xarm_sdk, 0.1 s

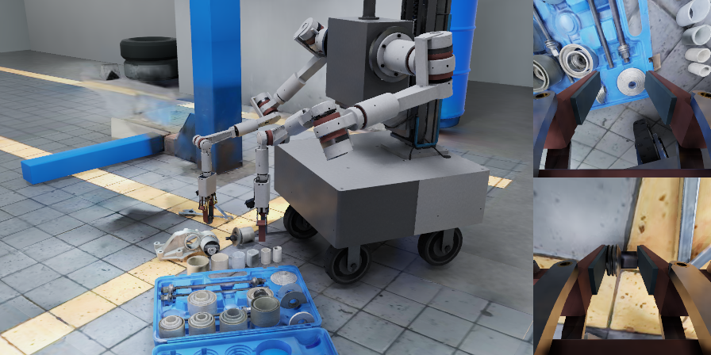R 463 -424 41, 0 0 -100, -74 -68 0, 33. L 420 147 217, -1 1 -100, -42 -91 -1, 50. Camera 935 1620 980, -32 -88 -34, -94 34 0
right.set_servo_cartesian([463.2, -423.7, 41.2, -179.8, -0.1, -47.5])
right.set_gripper_position(354)
left.set_servo_cartesian([420.1, 147.1, 217.4, -179.4, 0.6, -25.1])
left.set_gripper_position(548)

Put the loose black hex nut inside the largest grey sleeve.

right.set_servo_cartesian([463.4, -423.5, 41.5, -179.8, -0.1, -47.5])
right.set_gripper_position(234)
left.set_servo_cartesian([420.2, 147.1, 217.4, -179.4, 0.6, -25.0])
left.set_gripper_position(553)
